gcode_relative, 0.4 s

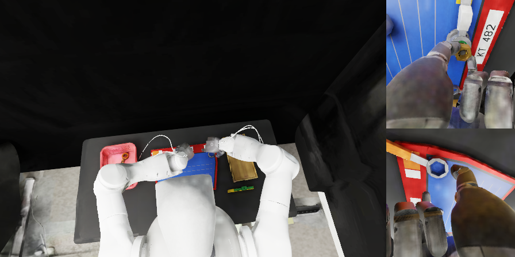R 484 -144 70, 16 -9 -98, -55 -83 -1, 58, tips -56 -61 199, -53 -130 199, -26 -77 96, -8 -80 90, 10 -87 79. L 467 23 70, 21 28 -94, 82 -57 1, 23, tips -46 80 192, -45 112 193, -25 79 99, -6 81 93, 14 87 83. Camera 62 -8 1295, 43 -3 -90, -9 -100 -1

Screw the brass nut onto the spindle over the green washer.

T1 G91 G1 X0.0 Y0.0 Z0.0 A0.0 B0.0 C0.0 S59.2
T2 G91 G1 X-0.7 Y0.6 Z-2.6 A0.0 B0.0 C0.0 S0.0
